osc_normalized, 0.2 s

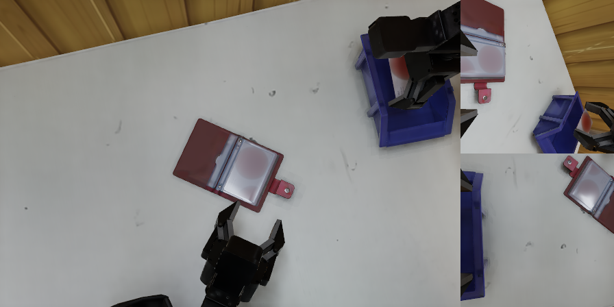R 419 -352 107, 2 35 -94, 100 -7 0, 85. L 254 -100 92, 66 -51 -54, -61 -79 0, 59. Camera 203 -48 954, 18 -4 -98, -23 -97 0

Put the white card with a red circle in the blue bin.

[0.011, -0.052, 0.001, 0.004, 0.000, 0.018, -0.40, -0.005, 0.001, 0.009, 0.000, 0.000, 0.000, -0.13]
